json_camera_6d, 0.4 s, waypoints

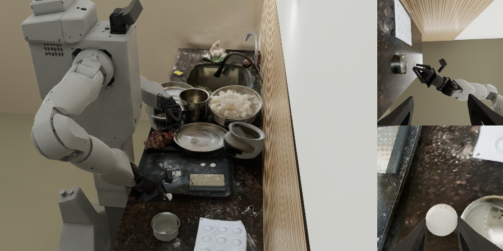R -91 279 1679, 61 49 63, 15 71 -69, 34. L -50 -1 1920, 25 51 -82, -1 -85 -53, 59. Camera 1299, 0 -83 -56
{"right": {"position": [-0.091, 0.279, 1.679], "rotation": [0.780, -0.514, -0.357, 0.149, 0.707, -0.691], "gripper": 0.034}, "left": {"position": [-0.050, -0.001, 1.920], "rotation": [0.967, -0.141, 0.211, -0.007, -0.847, -0.531], "gripper": 0.059}}

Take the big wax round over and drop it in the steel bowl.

{"right": {"position": [-0.093, 0.330, 1.646], "rotation": [0.905, -0.288, -0.312, -0.078, 0.608, -0.790], "gripper": 0.021}, "left": {"position": [-0.048, -0.003, 1.921], "rotation": [0.967, -0.145, 0.209, -0.013, -0.849, -0.529], "gripper": 0.060}}
